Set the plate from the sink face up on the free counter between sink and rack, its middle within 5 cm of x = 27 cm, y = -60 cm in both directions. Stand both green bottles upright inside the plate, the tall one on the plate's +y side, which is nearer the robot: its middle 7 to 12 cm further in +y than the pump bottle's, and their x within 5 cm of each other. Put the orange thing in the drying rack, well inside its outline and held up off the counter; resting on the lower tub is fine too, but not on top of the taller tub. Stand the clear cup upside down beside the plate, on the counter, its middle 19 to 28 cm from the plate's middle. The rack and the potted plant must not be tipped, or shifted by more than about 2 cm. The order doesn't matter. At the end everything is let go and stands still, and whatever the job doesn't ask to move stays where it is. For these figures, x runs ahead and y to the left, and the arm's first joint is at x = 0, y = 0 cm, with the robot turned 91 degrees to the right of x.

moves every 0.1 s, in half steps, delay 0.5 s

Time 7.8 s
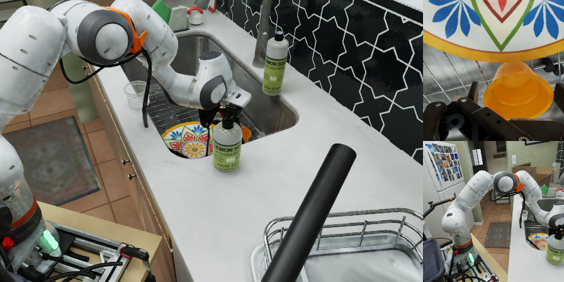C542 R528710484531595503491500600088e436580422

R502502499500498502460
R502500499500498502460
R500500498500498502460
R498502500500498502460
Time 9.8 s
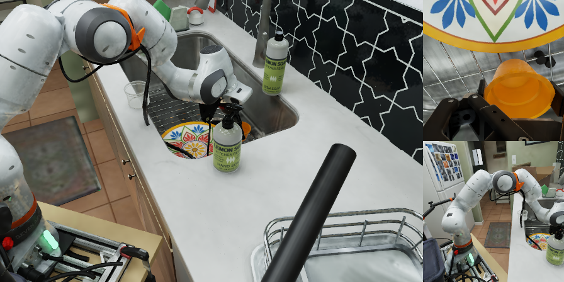C542 R528703486531595503489500599072e434577420

R432350466
R434352467
R436352467
R450394471
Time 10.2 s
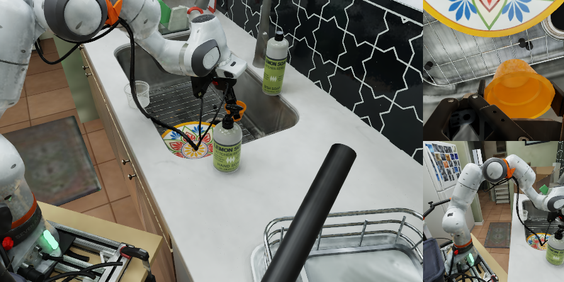C542 R522680487530595503490500599072e426563414

R466436473
R477474476
R487496478
R490500481
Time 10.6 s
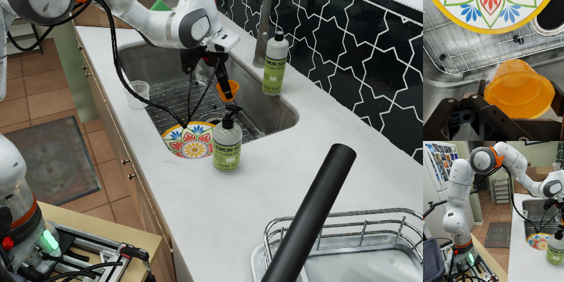C542 R514659486530595503490500599072e417552407

R494496484
R495490486
R498488491
R499490496
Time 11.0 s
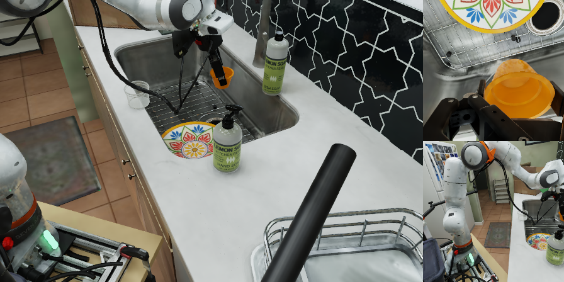C542 R510649484530595503490500599072e412547402

R500494500
hold
R503504503
R503504503
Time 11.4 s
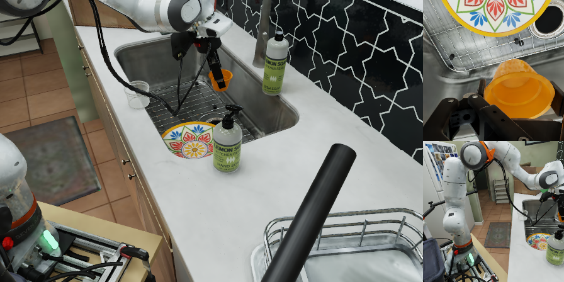C542 R509650483529596502489502599072e411546401

R503504503
R503502503
R503502503
R503502503
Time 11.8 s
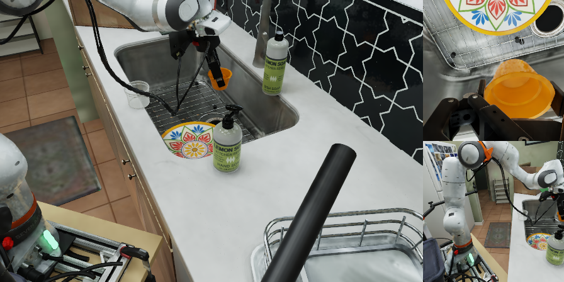C542 R508648482530595502489501599072e410545400

R503502503
R503502503
R503502503
R503502503
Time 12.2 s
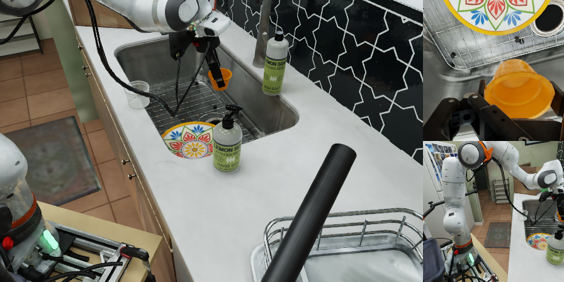C542 R508648482531595503490501599072e410545400

R503502503
R503502503
R503500503
R503498503
R503498503
R503498503
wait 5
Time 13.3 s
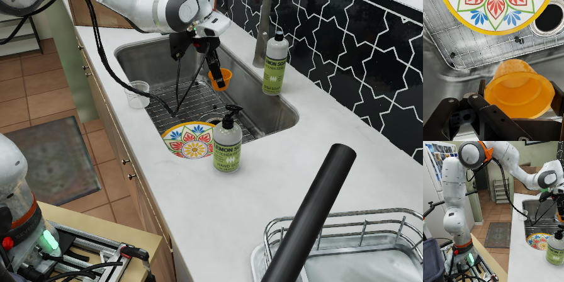C542 R509649482531595503490501599072e410546400

hold
R515486475500508500490
R530474454500514500490
R544462433500518500490
R531466442500514502490
R528460437499516504490
R525458434499518504490
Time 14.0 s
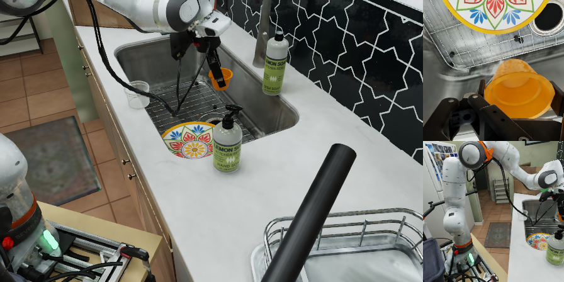C542 R509649482531595503490501599072e411546400

R528454429501520504490
R519462443501516504490
R519462441501516504490
R520462439500518506490
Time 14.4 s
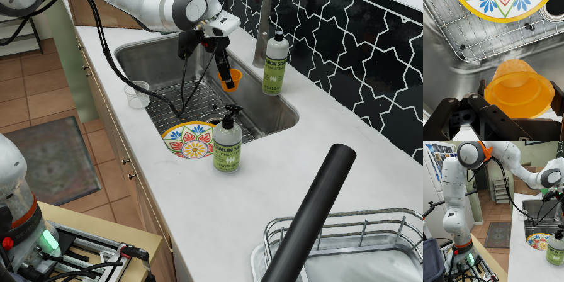C542 R517645475533595501497500600072e412545399

R526458430500520506490
R518466445500516506490
R521464443503516505490
R521462441503518505490
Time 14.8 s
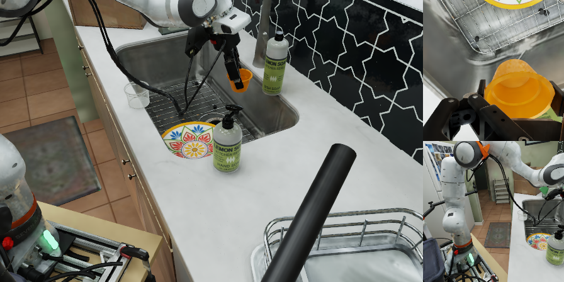C542 R523640467533594498505501600072e412545397

R525458434504520507490
R515466448504516507490
R516466446504516507490
R517466442504516507490
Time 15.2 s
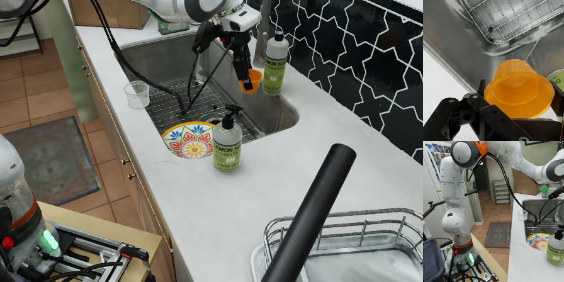C542 R529635457533594494514501599072e412544394

R521464433504518507490
R513470448505514505490
R514472444505516505490
R513472441504516507490
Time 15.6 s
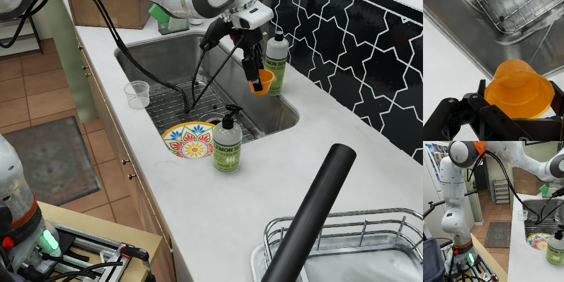C542 R535630448533594491523501597072e413544393

R516468430504520507490
R511474447504516507490
R510476443505516505490
R511478439505516505490
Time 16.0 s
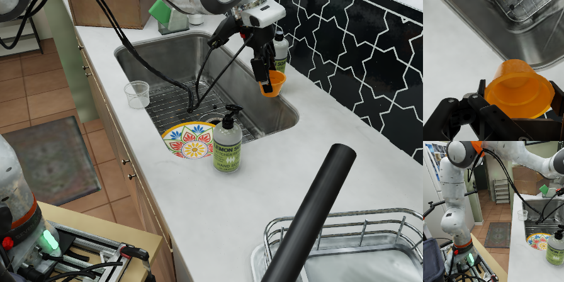C542 R541625439532594489531501595072e414544391

R514478429505518505490
R508482444505514505490
R506484442505514505490
R505484437504516507490
